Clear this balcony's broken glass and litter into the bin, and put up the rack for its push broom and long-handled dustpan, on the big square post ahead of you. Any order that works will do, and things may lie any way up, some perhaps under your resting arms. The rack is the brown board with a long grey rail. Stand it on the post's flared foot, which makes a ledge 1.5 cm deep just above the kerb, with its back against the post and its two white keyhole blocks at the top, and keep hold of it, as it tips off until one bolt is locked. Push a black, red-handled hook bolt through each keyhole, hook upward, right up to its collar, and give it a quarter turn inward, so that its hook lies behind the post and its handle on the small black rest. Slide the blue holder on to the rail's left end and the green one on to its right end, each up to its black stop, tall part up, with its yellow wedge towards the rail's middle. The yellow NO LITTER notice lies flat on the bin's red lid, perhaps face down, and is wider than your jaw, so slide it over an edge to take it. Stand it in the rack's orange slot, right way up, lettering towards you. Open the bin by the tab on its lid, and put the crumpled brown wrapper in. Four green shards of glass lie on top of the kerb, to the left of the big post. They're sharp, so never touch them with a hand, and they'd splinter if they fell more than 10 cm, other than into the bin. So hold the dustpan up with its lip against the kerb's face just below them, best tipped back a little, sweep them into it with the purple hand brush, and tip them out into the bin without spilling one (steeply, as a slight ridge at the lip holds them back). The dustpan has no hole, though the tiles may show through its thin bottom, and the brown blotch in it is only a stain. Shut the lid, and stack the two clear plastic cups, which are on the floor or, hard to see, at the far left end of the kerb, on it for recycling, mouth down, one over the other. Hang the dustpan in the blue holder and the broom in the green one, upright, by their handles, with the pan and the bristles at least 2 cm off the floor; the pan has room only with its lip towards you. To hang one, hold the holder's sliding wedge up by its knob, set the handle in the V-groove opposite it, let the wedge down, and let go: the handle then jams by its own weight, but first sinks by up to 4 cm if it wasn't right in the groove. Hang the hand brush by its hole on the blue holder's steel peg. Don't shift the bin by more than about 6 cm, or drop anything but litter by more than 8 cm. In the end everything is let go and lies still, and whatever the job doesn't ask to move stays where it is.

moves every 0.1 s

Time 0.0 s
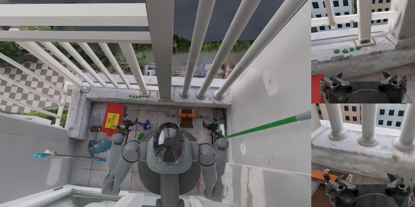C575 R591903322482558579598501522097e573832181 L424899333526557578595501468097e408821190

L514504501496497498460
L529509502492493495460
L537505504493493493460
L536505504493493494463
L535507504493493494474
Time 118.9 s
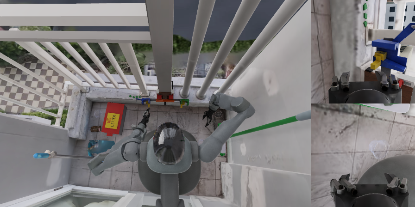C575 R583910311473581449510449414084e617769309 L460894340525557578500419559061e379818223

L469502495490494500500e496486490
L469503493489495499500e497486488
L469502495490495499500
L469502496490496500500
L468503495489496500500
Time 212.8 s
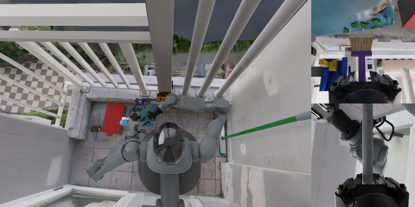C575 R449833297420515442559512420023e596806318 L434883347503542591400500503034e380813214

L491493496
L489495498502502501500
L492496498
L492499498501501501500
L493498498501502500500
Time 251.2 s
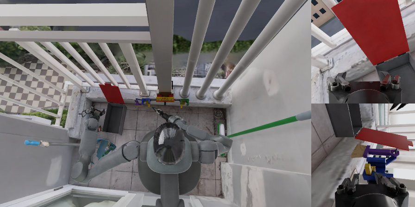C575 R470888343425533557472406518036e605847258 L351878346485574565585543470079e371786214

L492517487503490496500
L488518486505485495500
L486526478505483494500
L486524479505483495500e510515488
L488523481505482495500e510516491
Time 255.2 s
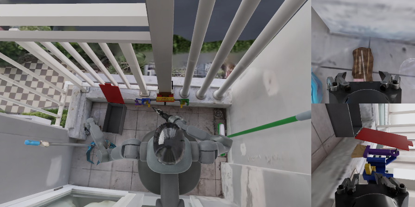C575 R470888343425533557472406518036e605847258 L318947307475597499493499600079e390838242

L498499501
L498498501
L499498501
L499498501
L498498501
L498498501
L498498501
L498499500
L499499500
L499498501
L495508500500502501500
L491516499500503501500
L494513496
L494510496
L493511500500501500500e493494511
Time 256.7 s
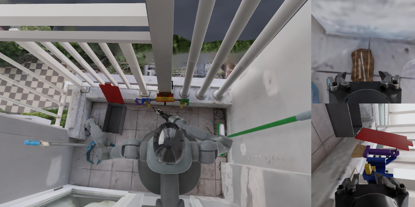C575 R470888343425533557472406518036e605847258 L316953307474597500496499600079e390838246

L495509498e492493508
L494507496
L496507499
L496507500
L497504499
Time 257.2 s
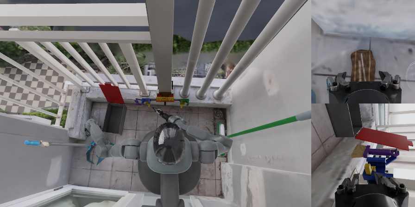C575 R470888343425533557472406518036e605847258 L314957306474597500496499600079e388837250

L498504499
L497505500
L497507500
L498506499e496496507
L499503498499500500460e496496503
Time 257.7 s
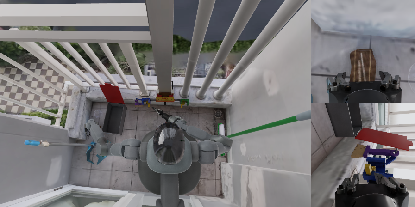C575 R470888343425533557472406518036e605847258 L314960307475597500496499600074e388837253

L496499498499501501460
L498499500500501500460
L500501500500500500460
L500501499500500500460
L501501499500500500460
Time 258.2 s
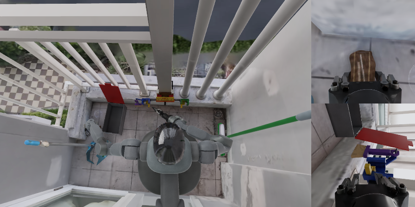C575 R470888343425533557472406518036e605847258 L313959307474597500497500600055e387836254

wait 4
L501488499
L500475499
L497464504
L495460509
L502455509
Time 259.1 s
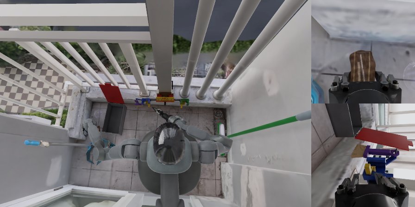C575 R470888343425533557472406518036e605847258 L315947305475597498496501600055e384833243

L506448510
L515447516e491483476
L523450521e493486481
L529465521501501501490
L530477521
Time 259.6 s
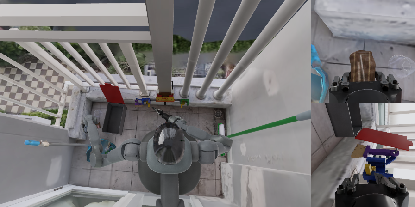C575 R470888343425533557472406518036e605847258 L323926310474597498495500600055e382827233

L531484519
L531490518
L533494519
L534497518501500500490e498499504
L533497519e495496506
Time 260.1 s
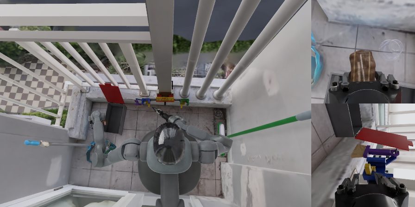C575 R470888343425533557472406518036e605847258 L342923318475597499494499600055e384830234

L531497518
L532498519
L533499519500500500490
L534499519e496499513
L533499519e493495513
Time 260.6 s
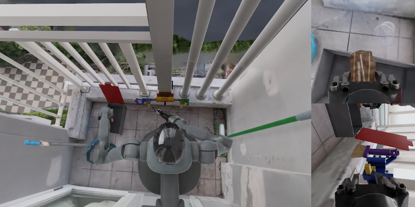C575 R470888343425533557472406518036e605847258 L359923326475597498493500600055e384832238

L525506516
L523516513501500500490
L513526506
L503528502e500501509
L497524500e496498509
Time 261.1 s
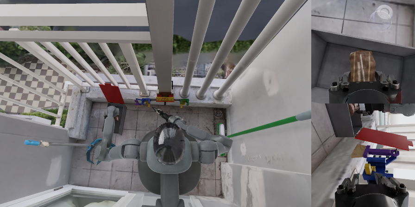C575 R470888343425533557472406518036e605847258 L367934330476597499493499600055e386834243

L495512499
L496509500
L498511502
L499512501
L499510501e498498506
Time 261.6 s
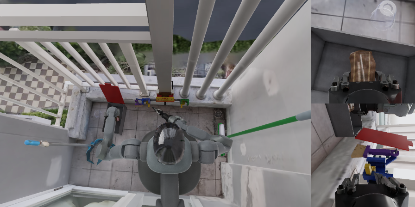C575 R470888343425533557472406518036e605847258 L367940329475597499493499600055e387835245

L498507501e496497506
L496505501
L496505502
L497506502
L499506501
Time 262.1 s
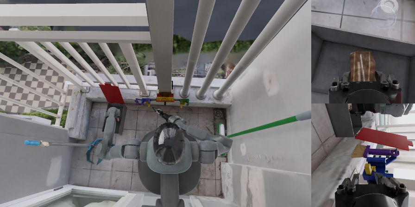C575 R470888343425533557472406518036e605847258 L366943329475597499493499600055e386835246

L499503501
hold
L498499502
L498499502
hold
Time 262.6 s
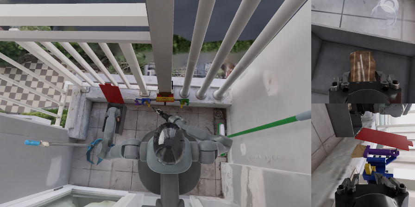C575 R470888343425533557472406518036e605847258 L366944330475597499493499600055e387836246

hold
hold
L500499500500500501522
L500499500500500501522
L501499500500500500519
L501500500500500500506
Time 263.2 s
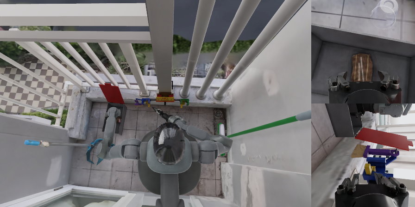C575 R470888343425533557472406518036e605847258 L366944330474597499493499600075e387835246

hold
hold
hold
L504485500
L508471501
L508463504
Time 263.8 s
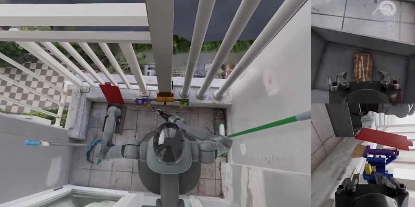C575 R470888343425533557472406518036e605847258 L368937329474597498493500600075e384833245

L510463503
L507465496500503500487
L504465491500506501487e477468489
L496473481500509503490e473458483
L491480474500513505500
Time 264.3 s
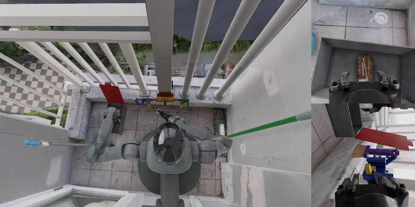C575 R470888343425533557472406518036e605847258 L368921324471596501503499600063e375819239

L491486468499513504500
L490488469500513504500
L487491469500512504500
L487494466499512503500
L491495479500508502500
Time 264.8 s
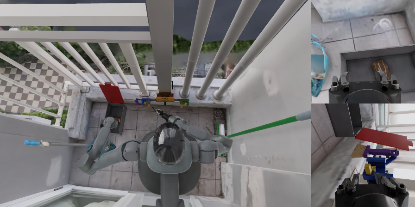C575 R470888343425533557472406518036e605847258 L361916309466594508524501597063e371803224

L491498478500507502500
L488500473501509502500
L485502464500509502500
L490500476500506501500
L490501478500507501500
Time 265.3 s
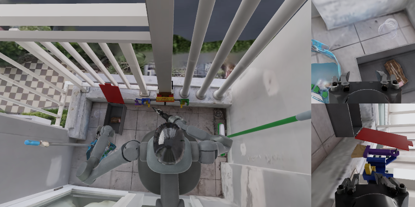C575 R470888343425533557472406518036e605847258 L355916297464592514538500592063e374795211

L487501474501510502500
L484504462500510503500
L489503475500506502500
L488503475500507502500
L485502473501511502500
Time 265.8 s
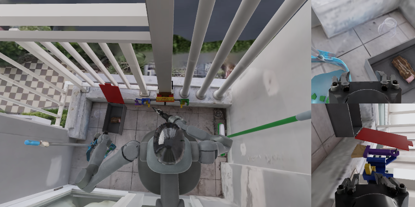C575 R470888343425533557472406518036e605847258 L349918285464590523554500584063e378786202

L482504460500511503500
L482503463501513503500
L483503462502515503500
L486502472501510503500
L488503472500510503500
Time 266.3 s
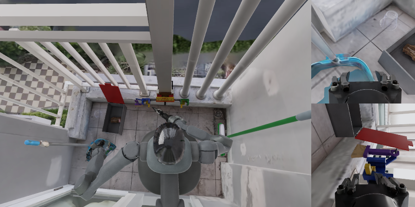C575 R470888343425533557472406518036e605847258 L342919271467588535573500568063e382777195

L489501476503516503500
L486502466502517504500
L486502468502517504500e507496493
L489500476502518504500e505500494
L488498478503517504500
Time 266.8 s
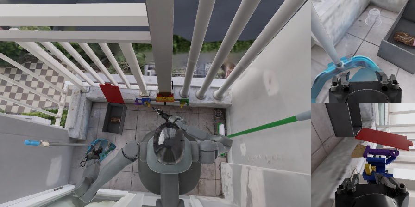C575 R470888343425533557472406518036e605847258 L338919260477583551592501540063e384773193

L486489481503518503500
L482481478503518503500
L476468478503518503500
L473460476503517503500
L469454479503517503500e506493494
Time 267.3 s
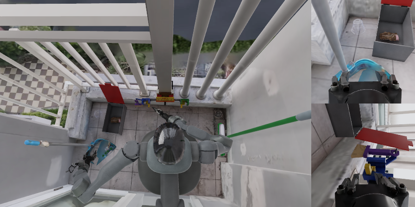C575 R470888343425533557472406518036e605847258 L332906253492578562599502510063e383769194

L468452482503516502500e506501493
L464451493505515502500
L466455501506517502500
L468463516506518502500e483526519
L469469523506517501500e479534527
